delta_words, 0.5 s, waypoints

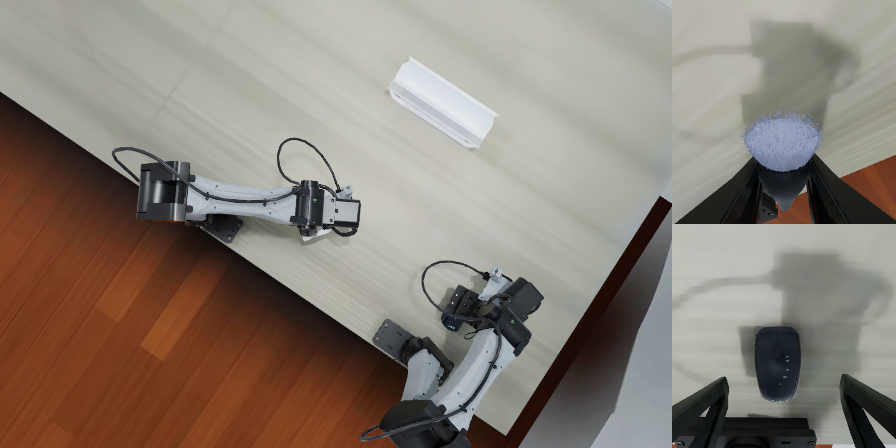R 317 1080 -141, 3 100 2, 87 -2 -49, 86. L -57 1064 72, -4 100 -1, 35 1 -94, 36. Camera 1157, 0 100 5, 100 0 0

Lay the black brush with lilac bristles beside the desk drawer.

R left 10 up 33 near 9 tipnear 2 tipleft 2 open 1 L left 65 down 44 away 79 cw 3 tipright 1 close 36
